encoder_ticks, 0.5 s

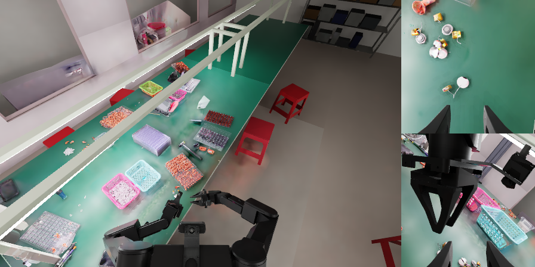R joints -43 31 79 -80 1 17 -49, 364 21 101, -13 99 7, 77 6 63, 28. L joints 23 -33 -66 119 15 45 -77, 343 119 57, 52 -8 -85, -38 -91 -15, 27. Camera -76 -22 1215, 66 -1 -75, 1 -100 1
1556,2395,2941,1140,2062,2236,1496,28,2307,1672,1295,3405,2217,2562,1167,27

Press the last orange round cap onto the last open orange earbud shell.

1564,2394,2942,1135,2066,2235,1501,28,2167,1687,1264,3472,2066,2719,1172,28
